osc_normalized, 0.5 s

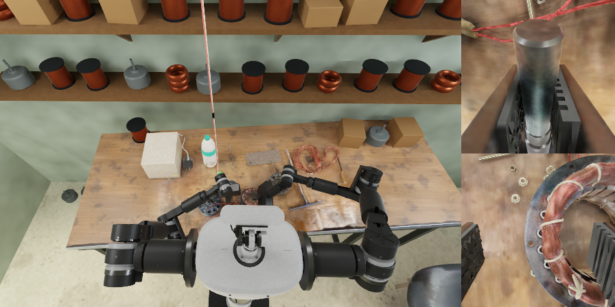R 377 -66 106, 2 45 -89, 100 -3 1, 56. L 436 72 63, 11 -15 -98, -1 99 -16, 12. Camera -178 43 1380, 57 2 -82, 2 -100 -1

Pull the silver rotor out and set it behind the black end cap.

[0.000, 0.000, 0.000, 0.000, 0.000, 0.000, -0.40, 0.001, 0.000, -0.055, -0.001, -0.002, 0.003, 1.00]
